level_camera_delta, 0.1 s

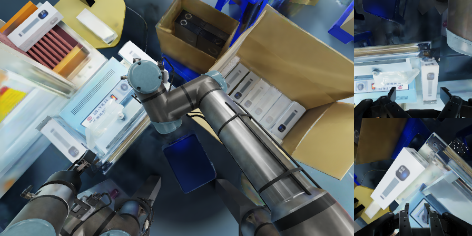R -179 639 246, -32 89 32, 0 34 -94, 34. L -323 530 -69, -31 90 31, -72 0 -70, 88. Camera 780, -2 99 14, 100 2 0

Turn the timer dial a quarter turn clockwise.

R478513482523459495499 L500500500
